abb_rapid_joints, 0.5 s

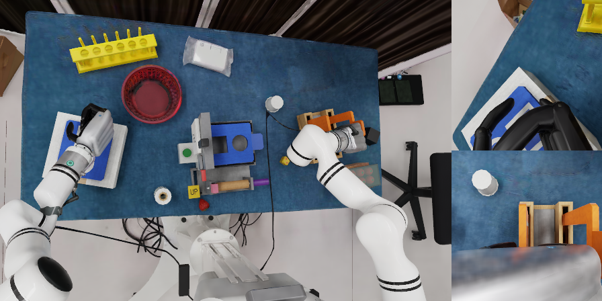R joints 98 -100 4 -35 86 92 -57, 459 -283 141, 32 9 -94, 20 -98 -2, 27, tips -11 97 118, -29 119 145, -26 72 85, -38 80 64, -56 81 57. L joints -56 -66 28 -72 83 53 43, 470 427 117, 16 53 -84, 55 -75 -37, 32, tips 24 95 113, 48 127 137, 41 79 83, 54 82 67, 68 86 54. Camera 348 258 949, 6 -25 -97, 0 -97 25
T_ROB_R: MoveAbsJ [97.8,-100.3,4.2,-35.1,86.0,91.8,-57.5], vmax, fine, tool0;
T_ROB_R: g_MoveTo 26.7;
T_ROB_R: Set_thumb [-10.5,97.4,118.2];
T_ROB_R: Set_index [-28.6,119.3,145.2];
T_ROB_R: Set_middle [-25.9,71.6,85.4];
T_ROB_R: Set_ring [-37.6,79.9,64.4];
T_ROB_R: Set_little [-55.8,81.0,57.0];
T_ROB_L: MoveAbsJ [-55.7,-65.7,28.1,-72.2,83.2,52.8,43.0], vmax, fine, tool0;
T_ROB_L: g_MoveTo 31.9;
T_ROB_L: Set_thumb [23.8,94.7,113.3];
T_ROB_L: Set_index [48.0,126.6,137.0];
T_ROB_L: Set_middle [40.5,79.1,83.0];
T_ROB_L: Set_ring [53.7,81.6,66.8];
T_ROB_L: Set_little [68.0,85.5,54.2];

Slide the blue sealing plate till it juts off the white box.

T_ROB_R: MoveAbsJ [99.2,-92.8,5.8,-44.5,86.3,94.5,-55.4], vmax, fine, tool0;
T_ROB_R: g_MoveTo 33.1;
T_ROB_R: Set_thumb [-10.3,97.8,117.5];
T_ROB_R: Set_index [-28.6,119.5,145.2];
T_ROB_L: MoveAbsJ [-58.7,-65.4,31.6,-67.5,90.5,52.1,32.9], vmax, fine, tool0;
T_ROB_L: g_MoveTo 37.8;
T_ROB_L: Set_thumb [23.7,94.8,113.1];
T_ROB_L: Set_index [48.0,126.0,136.9];
